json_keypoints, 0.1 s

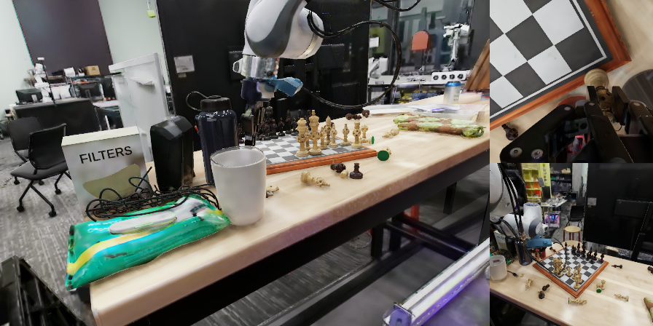R 531 207 83, 15 12 -98, -65 76 -1, 21. Camera -68 576 266, 82 -47 -32, -52 -85 -8
{"arm": {"points": [512.7, 193.1, 200.4, 544.0, 191.8, 82.7, 517.3, 223.1, 82.5]}}

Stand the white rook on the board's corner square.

{"arm": {"points": [509.8, 192.6, 206.7, 532.9, 197.9, 88.6, 519.8, 213.3, 88.4]}}
